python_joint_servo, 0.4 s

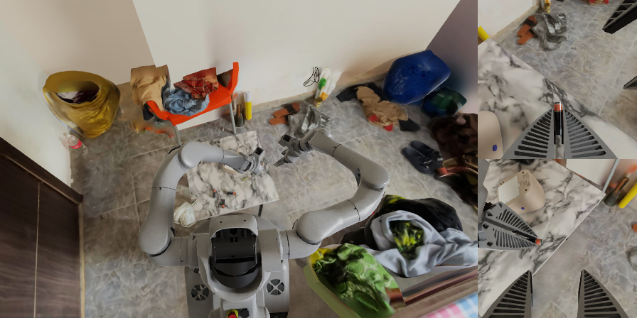R joints 46 -72 -113 -105 60 -46 27, 535 -267 116, 24 30 -92, 80 -60 1, 74. L joints -49 -5 139 -82 -139 9 21, 537 -163 42, 37 -33 -87, -67 -74 0, 11. Camera -164 -7 1408, 48 -3 -87, -6 -100 -1
right.servo_j([0.800, -1.260, -1.969, -1.839, 1.051, -0.796, 0.471])
right.gripper.move(0.074)
left.servo_j([-0.855, -0.087, 2.420, -1.431, -2.427, 0.151, 0.372])
left.gripper.move(0.011)

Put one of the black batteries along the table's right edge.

left.servo_j([-0.826, -0.098, 2.436, -1.399, -2.400, 0.149, 0.345])
left.gripper.move(0.000)
